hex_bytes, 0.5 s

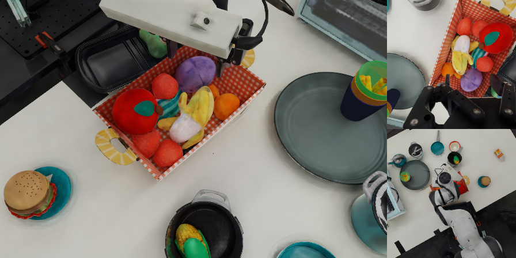R 6 369 310, 0 100 1, -90 0 43, 76. Camera 563, 1 88 47, 100 -1 0

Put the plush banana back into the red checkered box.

7FC8017FE800800800226
